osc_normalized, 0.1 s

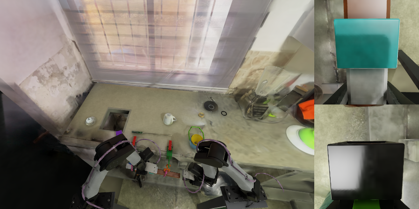R 121 -173 -177, 12 30 -95, 97 -23 5, 32. L 183 136 -128, 3 -17 -98, -98 20 -6, 30. Camera -79 64 875, 64 -3 -77, -4 -100 0

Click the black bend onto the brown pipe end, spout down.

[0.001, 0.003, 0.000, 0.000, 0.000, 0.000, 0.54, 0.000, 0.000, 0.000, 0.000, 0.000, 0.000, 0.57]
